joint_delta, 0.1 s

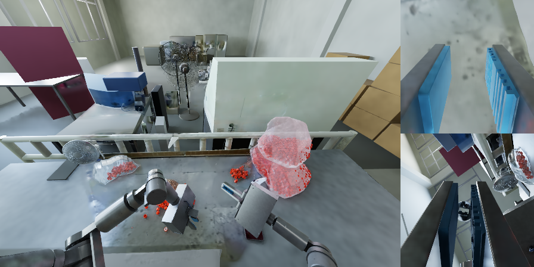R joints 88 -82 58 110 41 -22 -89, 354 -101 238, 68 73 -6, -46 36 -81, 8. L joints -111 -100 147 -95 -30 95 40, 282 24 78, -12 -40 -91, -96 27 0, 22. Torso joints 166. Base. Camera 55 -1 727, 80 0 -61, 1 -100 0

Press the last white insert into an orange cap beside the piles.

R500500500500500500500494 L472524468511384401433499 B500500500
